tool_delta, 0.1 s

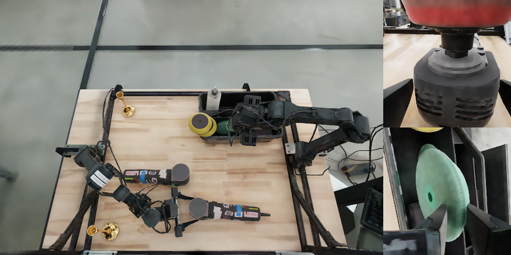R 200 842 424, -21 86 46, 9 -45 89, 16. L 5 992 95, 99 11 13, 13 1 -99, 78. Camera 1040, -1 91 42, 100 1 0

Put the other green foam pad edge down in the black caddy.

R502494510500500500484 L500500500500500500499
